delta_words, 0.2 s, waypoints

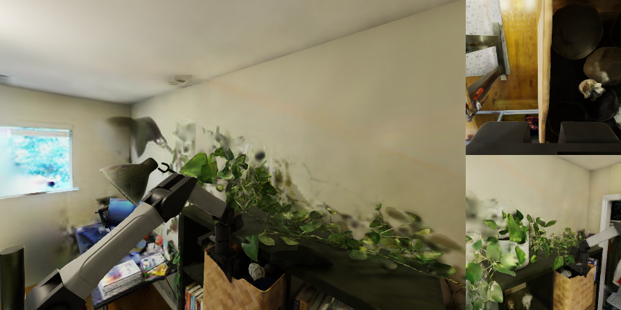R 15 498 653, 4 100 4, 69 -6 72, 4. Camera 417, 0 6 100, 100 -4 0

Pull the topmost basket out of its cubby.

R left 2 down 1 near 5 tipright 1 open 40
